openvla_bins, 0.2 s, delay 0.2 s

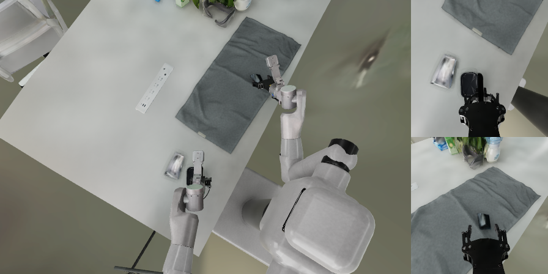R 273 -275 1261, -24 -47 85, 94 -32 9, 70. L -18 186 1167, 7 -11 99, 100 -1 -7, 15. Camera 1246, 0 -24 -97

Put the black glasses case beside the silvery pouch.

128 128 128 128 128 128 255 120 129 130 129 169 117 0
